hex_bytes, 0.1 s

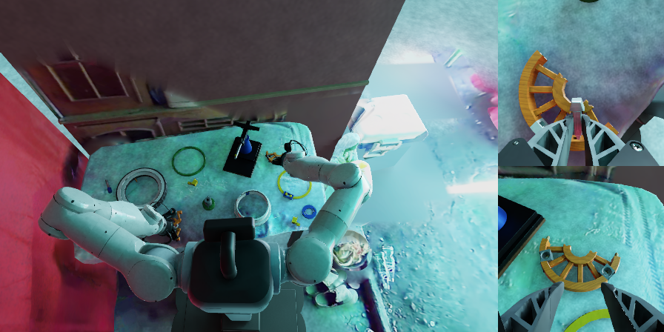R 174 1241 755, -10 80 60, 99 0 17, 41. L -329 1272 417, 19 96 20, 73 0 -69, 7. Camera 1320, 0 86 50, 100 0 0

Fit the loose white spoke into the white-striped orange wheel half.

80080080080080080082D7FB803814800800800FFF
